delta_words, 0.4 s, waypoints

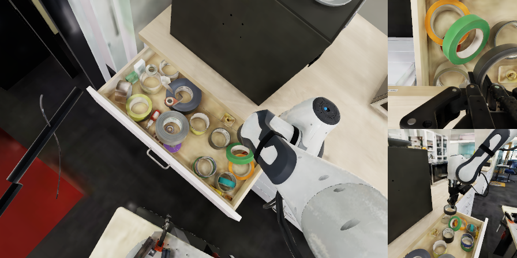R 348 767 162, 0 100 0, -77 0 63, 11. Camera 811, 14 96 25, 99 -15 0

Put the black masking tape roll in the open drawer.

R left 123 down 68 near 95 tipaway 0 close 11
